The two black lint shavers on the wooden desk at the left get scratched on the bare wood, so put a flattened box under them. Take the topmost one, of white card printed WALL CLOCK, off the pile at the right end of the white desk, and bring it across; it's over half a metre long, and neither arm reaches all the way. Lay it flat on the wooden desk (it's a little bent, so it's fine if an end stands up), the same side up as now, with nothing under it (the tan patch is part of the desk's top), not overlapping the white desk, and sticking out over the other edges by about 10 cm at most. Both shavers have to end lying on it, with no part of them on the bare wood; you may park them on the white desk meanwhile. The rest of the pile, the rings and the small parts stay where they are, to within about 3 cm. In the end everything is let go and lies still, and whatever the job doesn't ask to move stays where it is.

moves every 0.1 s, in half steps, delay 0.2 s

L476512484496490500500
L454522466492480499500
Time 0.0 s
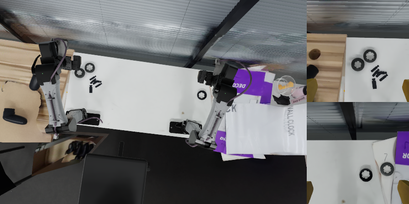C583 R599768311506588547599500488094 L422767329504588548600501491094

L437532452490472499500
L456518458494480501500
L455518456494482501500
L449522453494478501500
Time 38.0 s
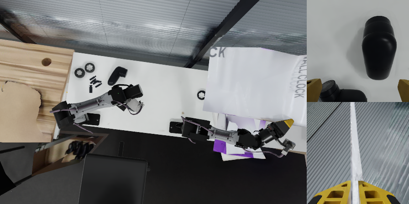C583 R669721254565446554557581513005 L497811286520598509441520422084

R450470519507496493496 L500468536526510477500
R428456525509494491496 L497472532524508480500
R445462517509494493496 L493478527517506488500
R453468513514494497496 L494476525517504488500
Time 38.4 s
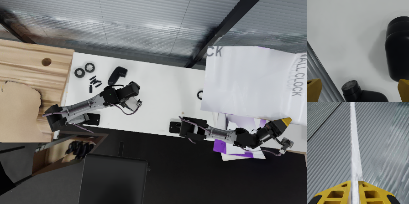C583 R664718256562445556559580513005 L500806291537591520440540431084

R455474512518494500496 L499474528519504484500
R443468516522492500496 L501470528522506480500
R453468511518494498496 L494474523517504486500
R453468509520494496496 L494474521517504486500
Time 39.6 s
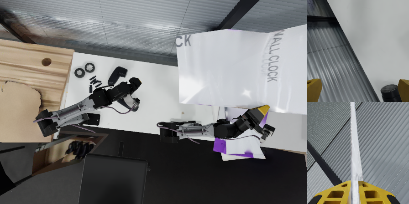C583 R631702268543427553566566536005 L505796298564569535448572453084

R455476512516490496496 L497472514517506484500
R448474519516486494496 L498468516520506480500
R463476510512494495496 L495474513515504486500
R461474510510494495496 L493474511515504486500
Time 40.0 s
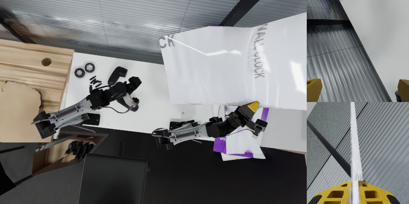C583 R618698272534421552564560548005 L507791300572559538454580462084

R453470515510488495496 L497470512519504484500
R434460521509482491496 L495464513520506482500
R448460505509492489496 L493474511515504486500
R443456498509494489496 L493474511517504486500
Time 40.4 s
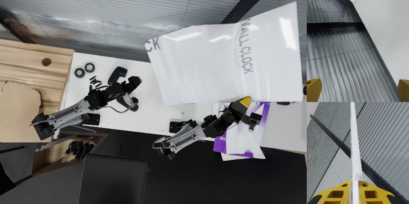C583 R610697277526419553558557558005 L508787301578548540461587471084

R440456502509490491496 L495468509519504484500
R426454505509482489496 L493464509520506482500
R451458493511494489496 L493456509526506477500
R483468486509506493496 L493452509532508475500
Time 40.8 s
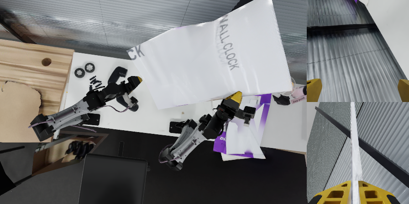C583 R599693281515418555551554567005 L509783302584537541468593481084

R503478486506512497496 L490450505534510475500
R503480488506508499496 L486452503534510475500
R501480488506506499496 L486452497534510477500
R501480488504506500496 L483452496534510477500
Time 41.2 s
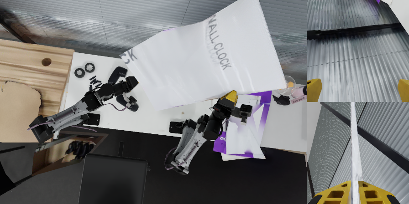C583 R595691281511416554552551569005 L509774303590515541484599500084

R499482492 L481450492536508476500
R502490498 L479452490536508476500
R502498504 L477454488536508476500
R505502508 L477454488536506478500
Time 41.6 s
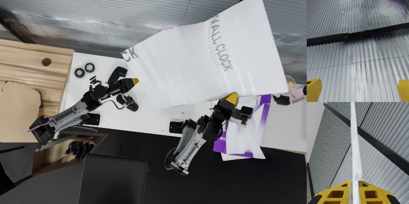C583 R594689278512415551554549569005 L508764302593491536502598521084

R505502508 L476458484536506478500
R503502506 L476462484534506481500
L477468486530504483500
L479474488527504485500
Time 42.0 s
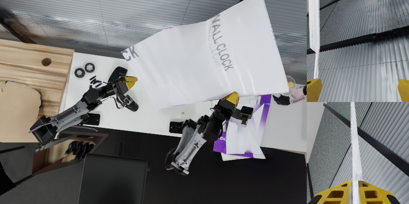C583 R595689279512415551554549568005 L504754299591467526520589542084

L481480492521502488500
L488494501512500495500
L488496501510498495500
L486494501510498495500
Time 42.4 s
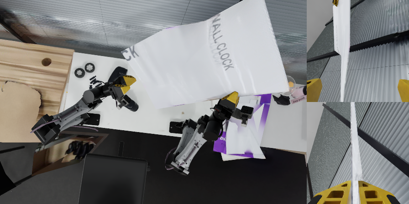C583 R595689279512415552554549568005 L502748295588454516531578554084

L486492501509496493500
L486492503507496493500
L486492503507496493500
L486492505508496495500
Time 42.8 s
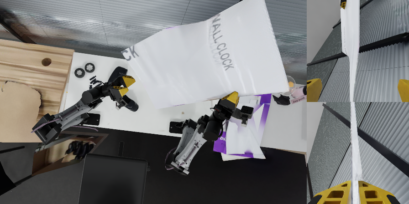C583 R595689279512415552554549568005 L500746293586450511535573559084

L487494507506496495500
L491498509
L493502511
L495504513
